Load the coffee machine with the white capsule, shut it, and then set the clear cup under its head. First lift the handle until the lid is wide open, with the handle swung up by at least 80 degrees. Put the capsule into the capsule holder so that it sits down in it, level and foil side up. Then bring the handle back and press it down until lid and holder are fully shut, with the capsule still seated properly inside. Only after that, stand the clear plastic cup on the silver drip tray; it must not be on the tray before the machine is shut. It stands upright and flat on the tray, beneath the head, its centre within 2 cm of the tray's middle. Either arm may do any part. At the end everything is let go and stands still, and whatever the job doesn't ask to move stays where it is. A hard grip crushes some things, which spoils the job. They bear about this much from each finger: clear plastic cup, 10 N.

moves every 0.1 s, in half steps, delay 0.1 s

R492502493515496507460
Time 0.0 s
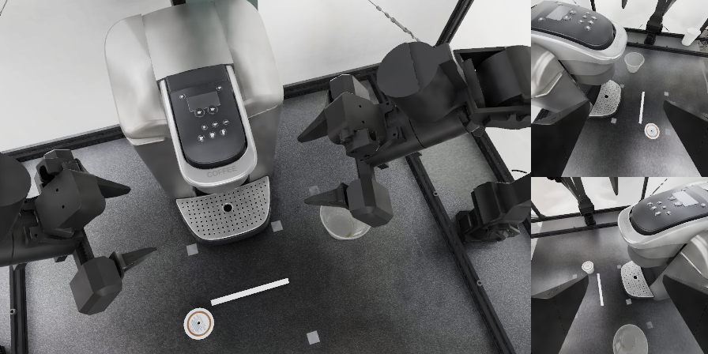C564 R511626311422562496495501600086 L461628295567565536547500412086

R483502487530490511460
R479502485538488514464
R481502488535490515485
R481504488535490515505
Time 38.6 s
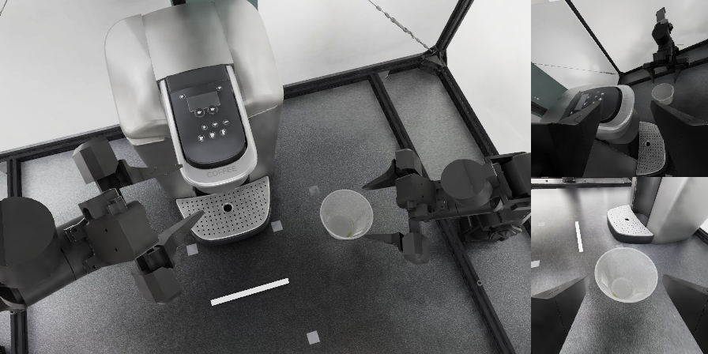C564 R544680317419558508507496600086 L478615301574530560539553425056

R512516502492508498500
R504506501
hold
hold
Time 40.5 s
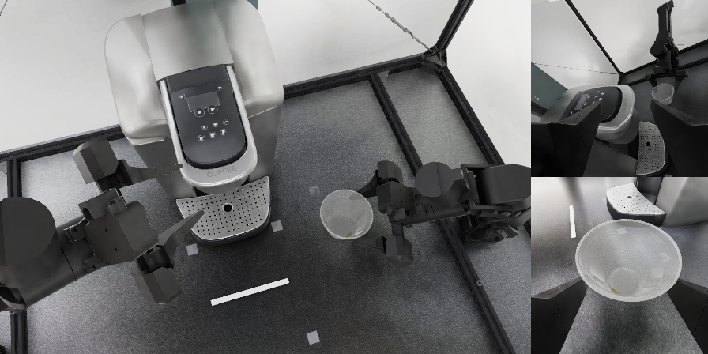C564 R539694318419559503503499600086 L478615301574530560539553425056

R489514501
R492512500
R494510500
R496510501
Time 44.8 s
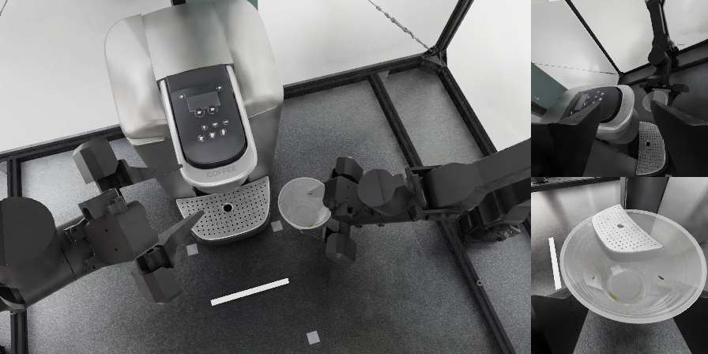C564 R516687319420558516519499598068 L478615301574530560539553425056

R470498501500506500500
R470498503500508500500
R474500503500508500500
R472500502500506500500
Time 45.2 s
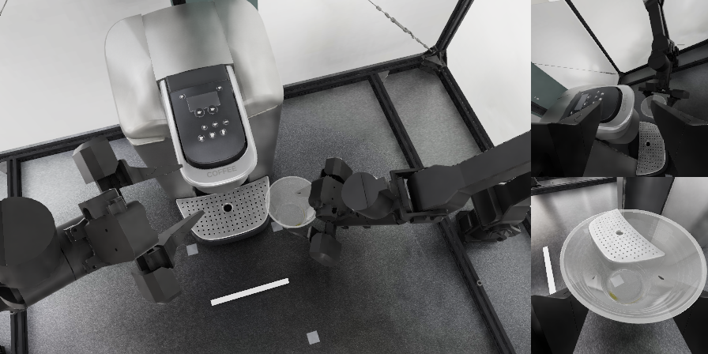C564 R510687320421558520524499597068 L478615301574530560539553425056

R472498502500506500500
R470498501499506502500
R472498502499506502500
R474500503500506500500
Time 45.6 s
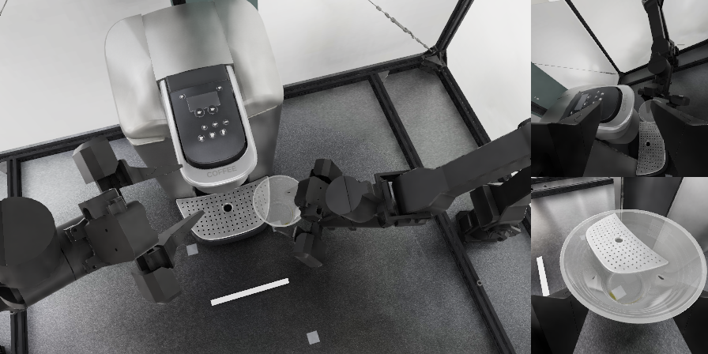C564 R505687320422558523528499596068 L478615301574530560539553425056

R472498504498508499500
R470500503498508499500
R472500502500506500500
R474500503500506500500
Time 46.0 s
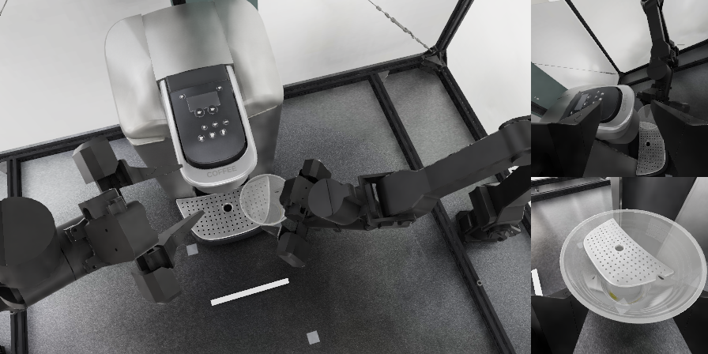C564 R499687321423558527532500595068 L478615301574530560539553425056

R472498502500506500500
R470498501500506500500
R472498502500506500500
R476500503500506500500
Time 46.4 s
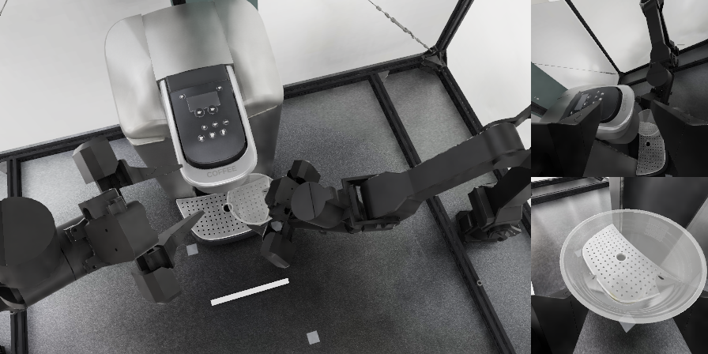C564 R493687321424558530536499593068 L478615301574530560539553425056

R476500503500506500500
R479500502500506500500
R481498500
R483500501500504500500
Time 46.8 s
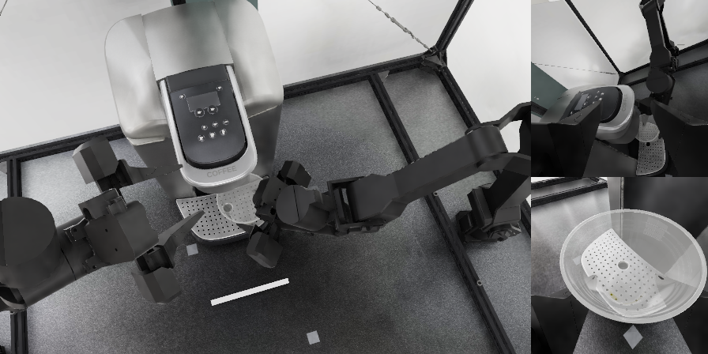C564 R489687322426558532540500592068 L478615301574530560539553425056

R485500502
R487502502
R489502501
R489502501
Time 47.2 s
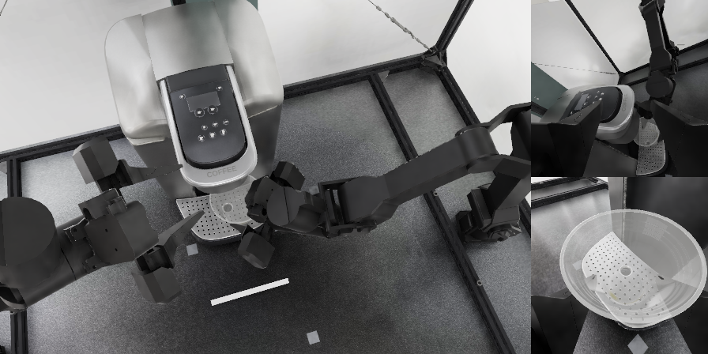C564 R486687322426558533541499591068 L478615301574530560539553425056

R487500500
R489502501
R493502502
R494502500
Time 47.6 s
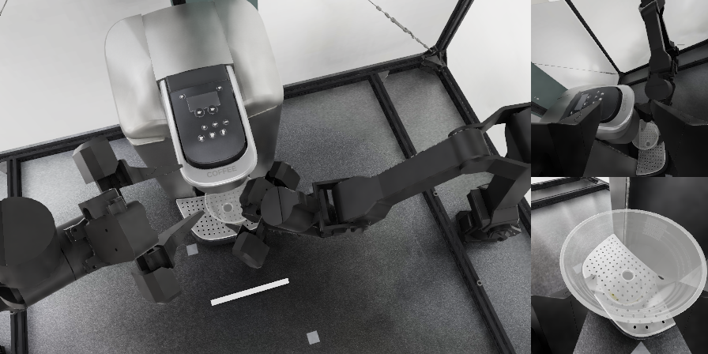C564 R485688322426558533541499591068 L478615301574530560539553425056

R493502502
R491504501
R492506500
R492504500
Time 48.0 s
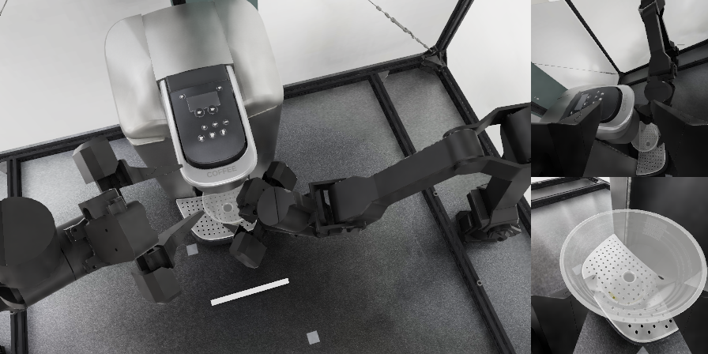C564 R483688322426558533541499591068 L478615301574530560539553425056

R494504500
R496506501
R496506501
R496508501
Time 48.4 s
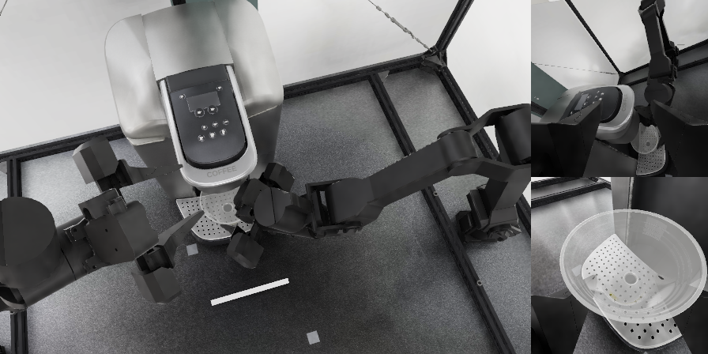C564 R482689322426559533541499591068 L478615301574530560539553425056

R498504501
hold
hold
hold
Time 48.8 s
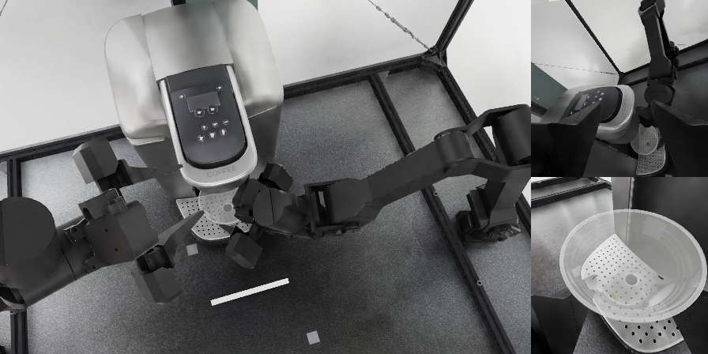C564 R482690322426558533541500591068 L478615301574530560539553425056

hold
R500502500500502500518
R500502500500502500518
R500500500500500500509
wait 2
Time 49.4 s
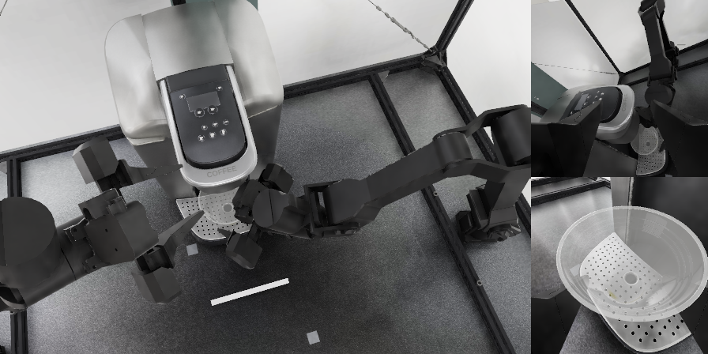C564 R482690322426559534541499591086 L478615301574530560539553425056

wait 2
R509494497500498500500
R517486491500494500500
R522482490500492500500
R522484490500492500500
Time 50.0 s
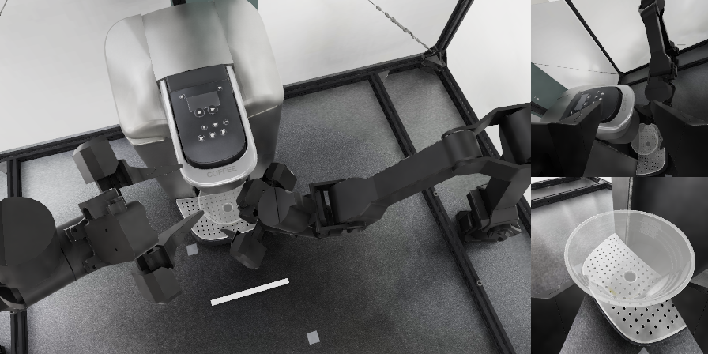C564 R484688321425558531538500592086 L478615301574530560539553425056

R524486489500492500500
R517488493
R517488493500494500500
R519484491500494500500
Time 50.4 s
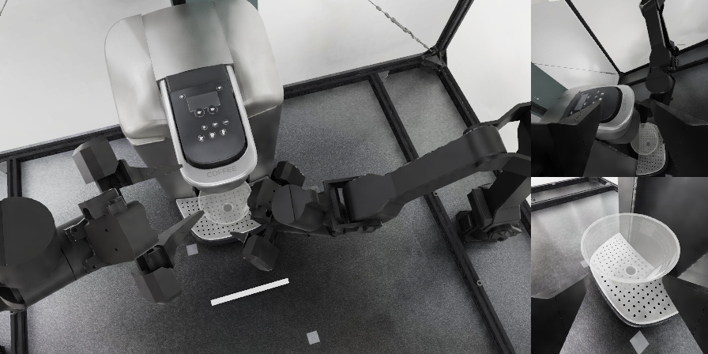C564 R488685319424558528534500594086 L478615301574530560539553425056

R522484488500492500500
R522484488500492500500
R522484490500492500500
R516490495
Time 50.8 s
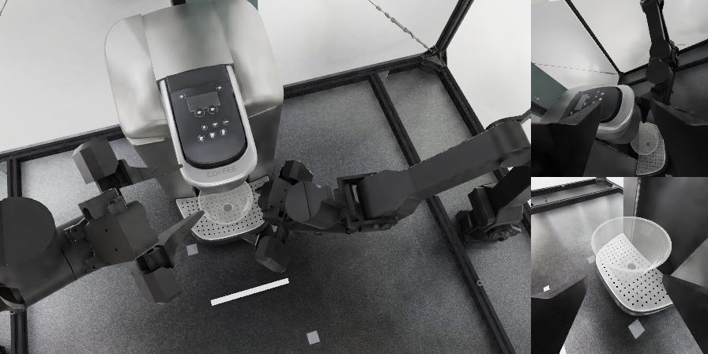C564 R492681317422558524529500596086 L478615301574530560539553425056

R509498497
R502502499
hold
hold
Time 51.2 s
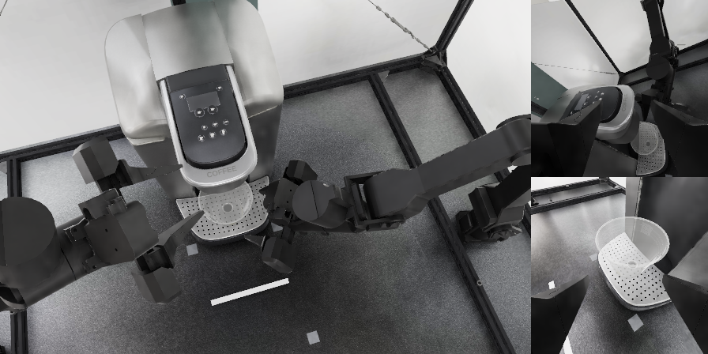C564 R493681317422558523528500596086 L478615301574530560539553425056

hold
hold
hold
hold
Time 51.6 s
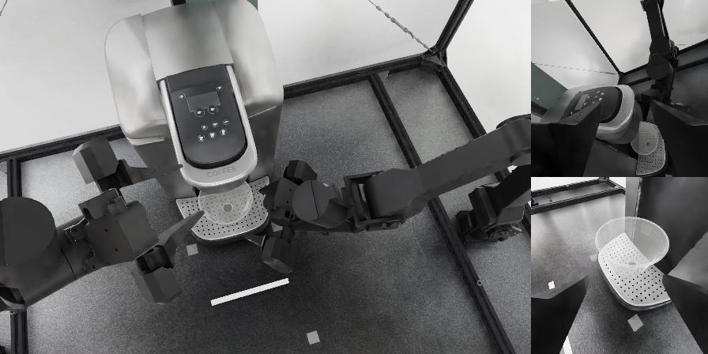C564 R493681317422558523528500596086 L478616301574530560539553425056

hold
hold
hold
hold
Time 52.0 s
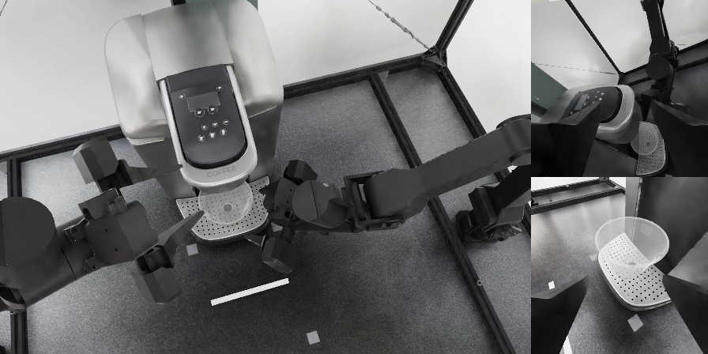C564 R493681317422558523528500596086 L478616301574530560539553425056

hold
hold
hold
hold
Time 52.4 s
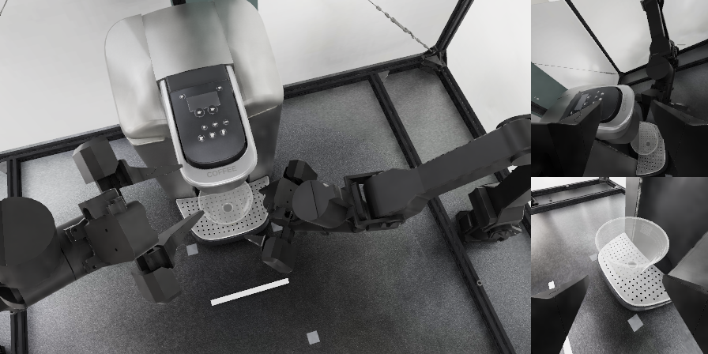C564 R493681317422558523528500596086 L478616301574530560539553425056

done
